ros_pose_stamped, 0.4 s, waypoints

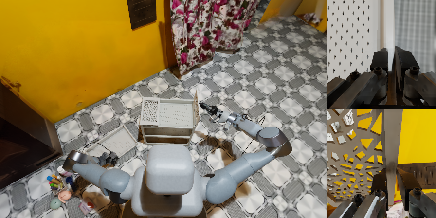R 557 -239 565, 53 85 -1, 0 1 100, 14. L 331 409 18, 37 -44 -82, -77 -64 -1, 9. Camera -104 22 1591, 52 -1 -86, 1 -100 1
right_pose: {position: {x: 0.5571, y: -0.2390, z: 0.5651}, orientation: {x: 0.193, y: 0.682, z: 0.678, w: 0.195}}
right_gripper: {position: 0.0140}
left_pose: {position: {x: 0.3307, y: 0.4091, z: 0.0179}, orientation: {x: 0.862, y: -0.406, z: 0.275, w: 0.126}}
left_gripper: {position: 0.0086}

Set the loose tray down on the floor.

right_pose: {position: {x: 0.5572, y: -0.2384, z: 0.5656}, orientation: {x: 0.193, y: 0.682, z: 0.678, w: 0.196}}
right_gripper: {position: 0.0000}
left_pose: {position: {x: 0.3306, y: 0.4092, z: 0.0174}, orientation: {x: 0.862, y: -0.406, z: 0.275, w: 0.126}}
left_gripper: {position: 0.0251}
